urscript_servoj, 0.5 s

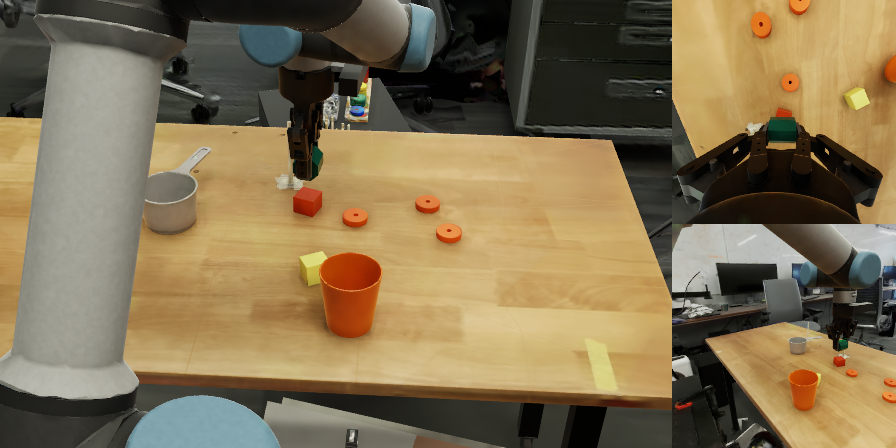R joints -190 -58 90 -121 -90 85, 670 22 86, -1 1 -100, -100 8 1, 36. Camera -432 -143 757, 81 9 -58, 11 -99 0
servoj([-3.3108, -1.0186, 1.5671, -2.1141, -1.5685, 1.4770])
rq_move(148)

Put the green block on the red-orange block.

servoj([-3.3106, -0.9831, 1.5892, -2.1703, -1.5687, 1.4766])
rq_move(255)
